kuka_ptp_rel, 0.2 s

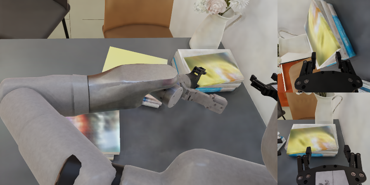R joints 1 21 2 -128 17 53 17, 490 -166 221, 87 39 -30, 42 -91 3, 70. L joints -52 45 75 -116 17 36 -23, 485 15 139, 71 -50 -49, -51 11 -85, 43. Camera -70 197 737, 59 0 -81, 23 -96 17

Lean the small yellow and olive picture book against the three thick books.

L: PTP_REL {A1 0.00, A2 0.28, A3 0.04, A4 0.07, A5 -0.57, A6 -0.50, A7 0.45}
L: GRIP(44.2)
